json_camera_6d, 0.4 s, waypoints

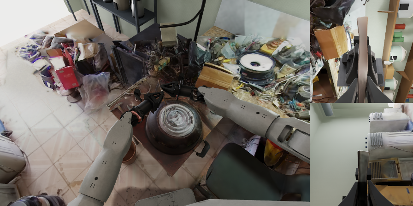R 41 -83 795, -98 -19 8, -3 54 84, 13. L 36 -44 771, 73 -58 37, 0 -54 -84, 12. Base. Head -12 58. Camera 915, -2 -53 -85
{"right": {"position": [0.041, -0.083, 0.795], "rotation": [0.204, -0.820, 0.535, -0.034, 0.541, 0.841], "gripper": 0.013}, "left": {"position": [0.036, -0.044, 0.771], "rotation": [-0.683, -0.613, 0.396, -0.005, -0.539, -0.842], "gripper": 0.012}, "base": [0.000, 0.000, 0.000], "head": [-0.211, 1.011]}

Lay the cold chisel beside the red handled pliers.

{"right": {"position": [0.040, -0.085, 0.793], "rotation": [0.204, -0.820, 0.535, -0.041, 0.538, 0.842], "gripper": 0.059}, "left": {"position": [0.036, -0.044, 0.771], "rotation": [-0.684, -0.613, 0.395, -0.011, -0.533, -0.846], "gripper": 0.000}, "base": [0.000, 0.000, 0.000], "head": [-0.211, 1.011]}
